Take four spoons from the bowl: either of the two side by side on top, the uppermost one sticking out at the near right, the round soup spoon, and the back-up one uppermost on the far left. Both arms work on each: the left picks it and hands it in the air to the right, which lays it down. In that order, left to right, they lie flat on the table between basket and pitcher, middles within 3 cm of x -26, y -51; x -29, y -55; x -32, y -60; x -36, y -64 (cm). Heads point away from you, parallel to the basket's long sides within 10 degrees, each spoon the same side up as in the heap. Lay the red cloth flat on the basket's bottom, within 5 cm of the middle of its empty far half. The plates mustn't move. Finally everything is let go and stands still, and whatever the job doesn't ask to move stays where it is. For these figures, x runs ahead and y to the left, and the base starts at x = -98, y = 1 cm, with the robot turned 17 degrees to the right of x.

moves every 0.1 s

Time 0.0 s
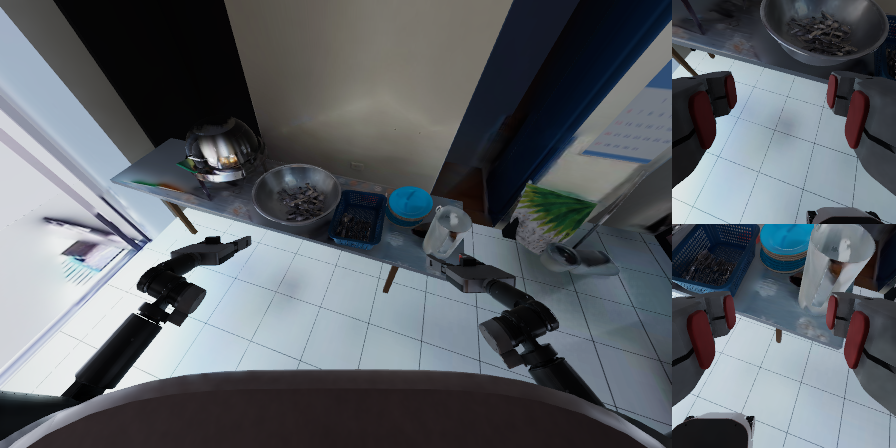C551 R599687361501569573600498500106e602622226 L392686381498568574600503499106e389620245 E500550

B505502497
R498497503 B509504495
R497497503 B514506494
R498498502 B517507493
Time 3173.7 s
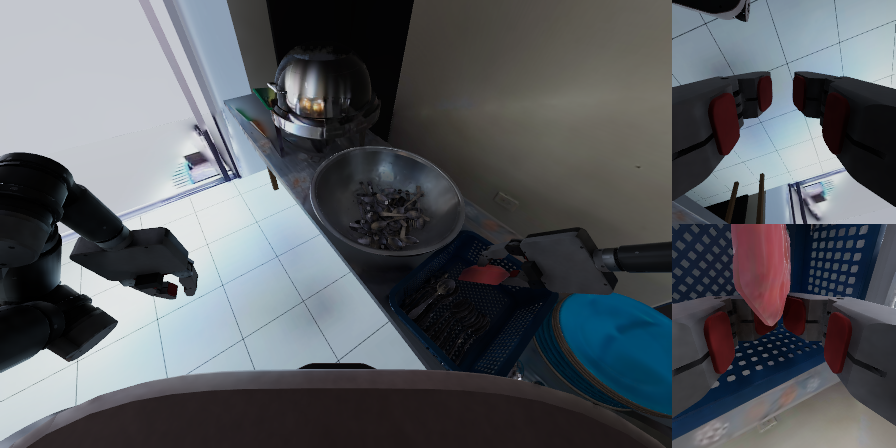C551 R613654333467584542448446566007e665556233 L396644310490599506402491480029e377588282 E500550

R500501500
R500502500 L500499500500500500509
R500502500
hold
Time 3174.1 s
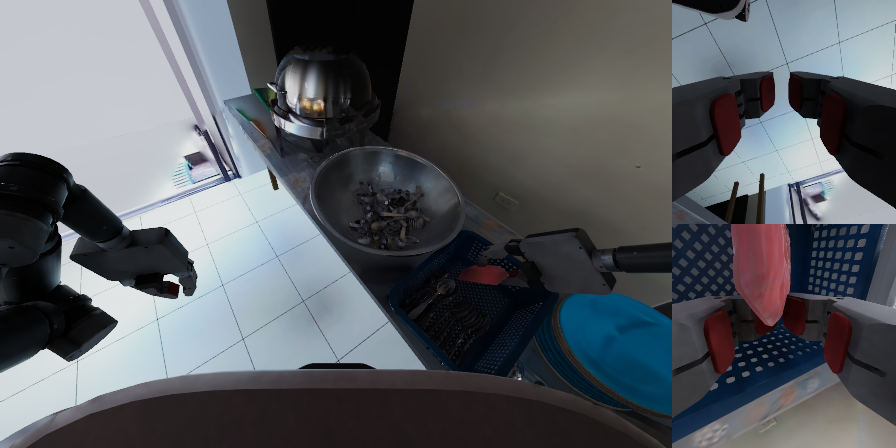C551 R613654333467584543448446566007e665556233 L396644310490599506402491480028e377588282 E500550

L500500500500500500508
hold
hold
L500499500500500500506
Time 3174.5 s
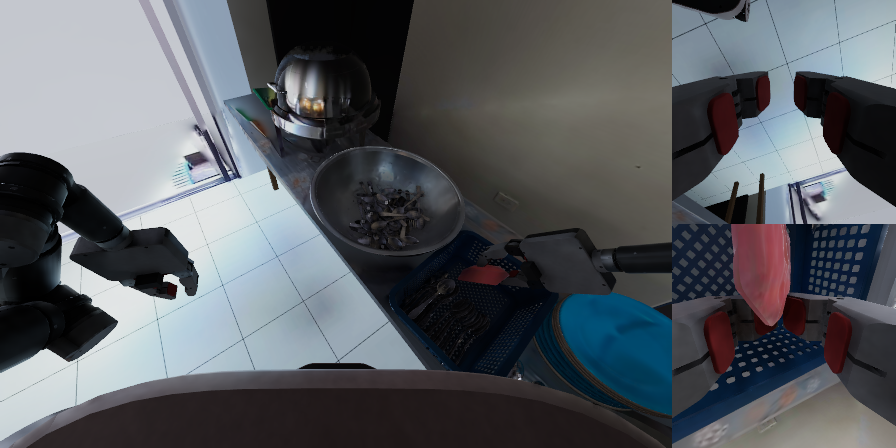C551 R613654333467584543448446566007e665556233 L396644310490599506402491480033e377588282 E500550

L500499500500500500505
hold
hold
L500500500500500500506
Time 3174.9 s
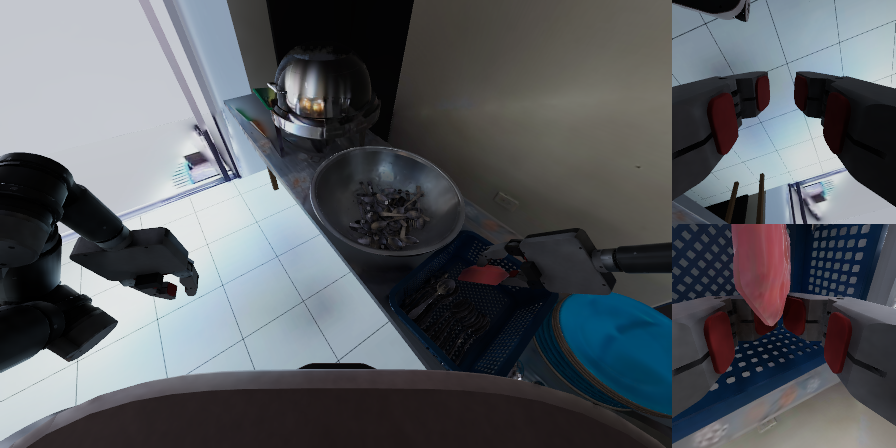C551 R613654333467584543448446566007e665556233 L396644310490599506402491480032e377588282 E500550

hold
hold
L500499500500500500508
hold
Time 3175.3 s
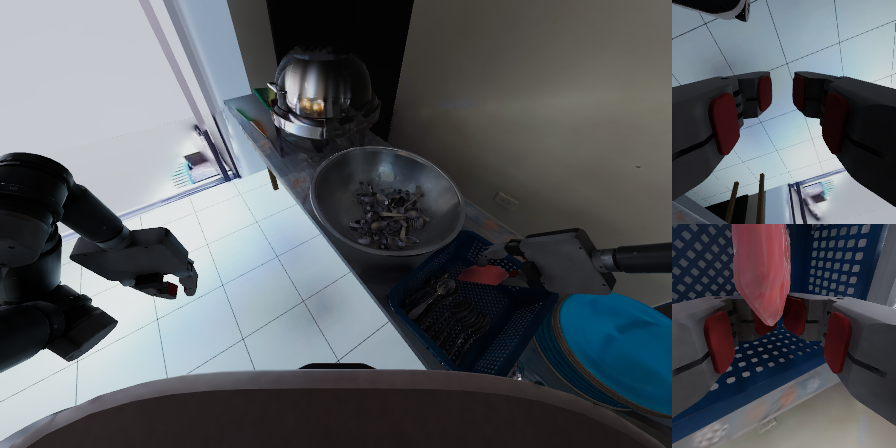C551 R613654333467584543448446566007e665556233 L396644310490599506402491480026e377588282 E500550

hold
L500500500500500500509
hold
hold
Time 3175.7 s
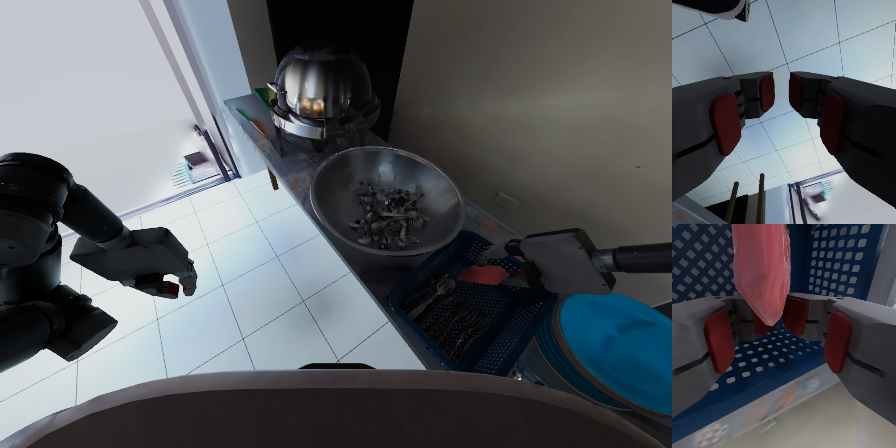C551 R613654333467584543448446566007e665556233 L396644310490599506402491480028e377588282 E500550

L500499500500500500507
hold
hold
L500500500500500500506
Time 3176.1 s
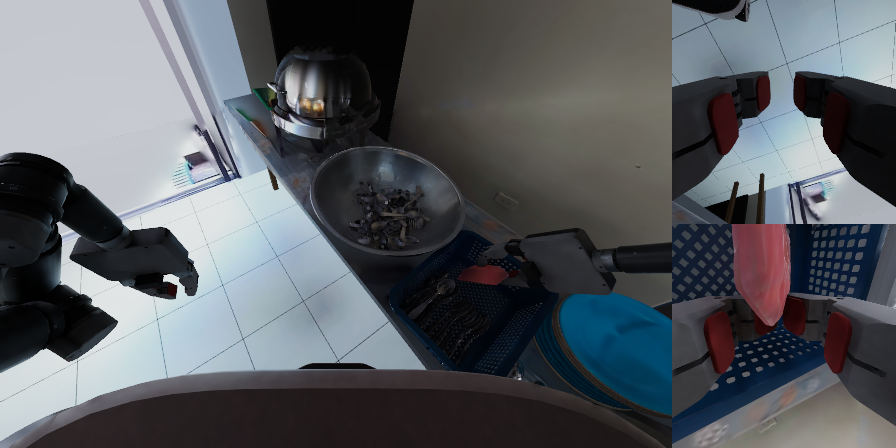C551 R613654333467584543448446566007e665556233 L396644310490599506402491480033e377588282 E500550

L500500500500500500505
R500501500
hold
R500502500500501499500 L500499500500500500507
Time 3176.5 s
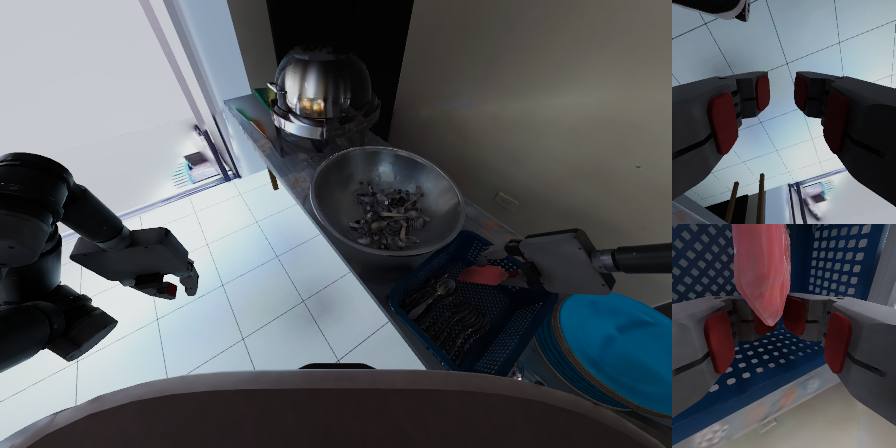C551 R613655333467584543449446567007e665556233 L396644310490599506402491480032e377588282 E500550

R500502500
R499502500
R500502500 L500500500500500500508
R500502500
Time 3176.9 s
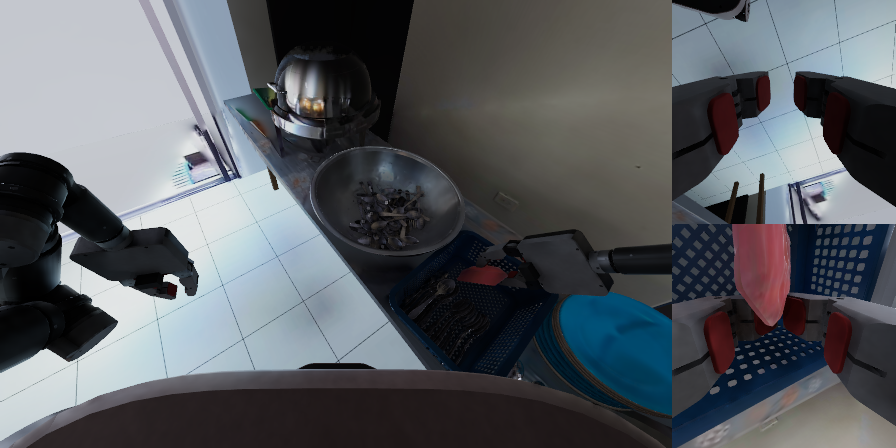C551 R613656333468584543448446567007e665556234 L396644310490599506402491480028e377588282 E500550

R500502500
R500502500 L500499500500500500506
R500502500 L500499500500500500505
R500502500
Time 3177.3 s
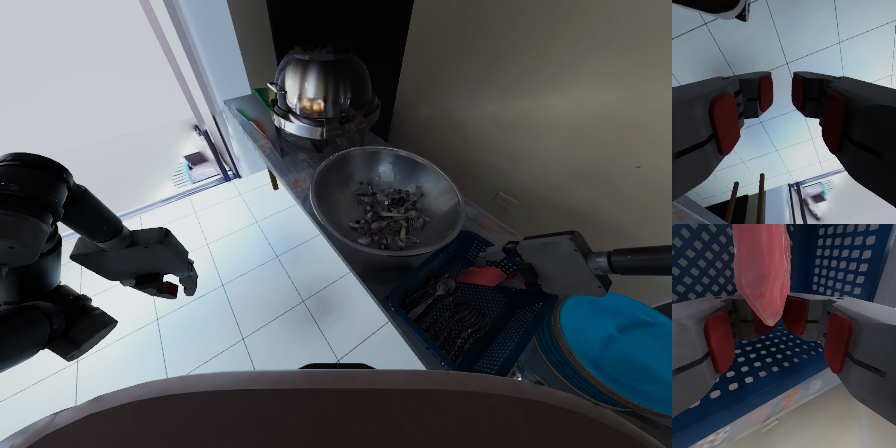C551 R613657333468584543448446567007e665556234 L396644310490599506402491480027e377588282 E500550

R500502500
R499503500 L500499500500500500508
R499502500
R500502500
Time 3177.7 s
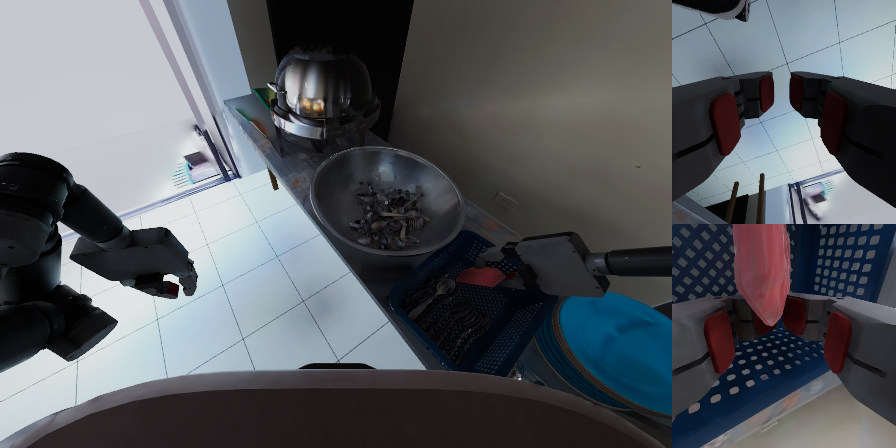C551 R613658333468584543448446567007e665556234 L396644310490599506402491480028e377588282 E500550

R500502500 L500500500500500500505
R500502500
R500502500
R500502500 L500499500501500500505
